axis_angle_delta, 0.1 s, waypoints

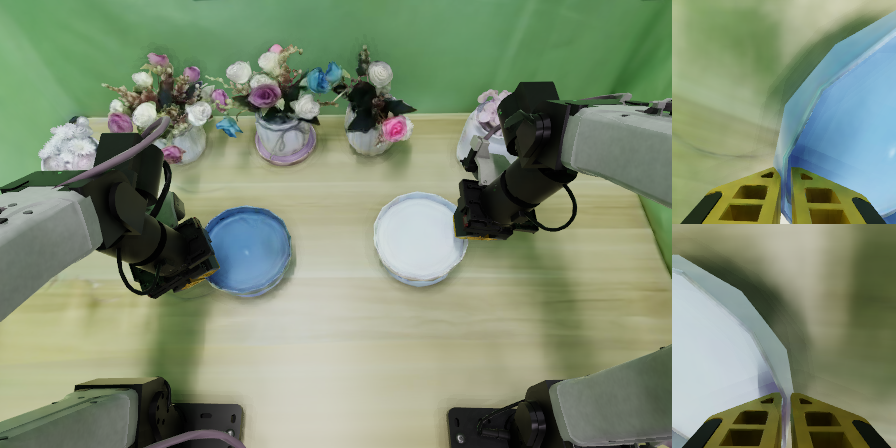R 274 -181 48, 5 22 -97, 0 -97 -22, 2. L 207 205 47, 13 -19 -97, 49 -84 23, 3. Camera -5 6 584, 48 2 -88, 2 -100 -1

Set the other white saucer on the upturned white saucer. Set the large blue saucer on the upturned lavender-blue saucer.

right position: -1.5 0.0 -1.5; rotation: -0.11 0.99 0.07 3.6; gripper: 0.0
left position: -1.0 -0.2 -1.0; rotation: -0.43 0.88 0.20 1.5; gripper: 0.0
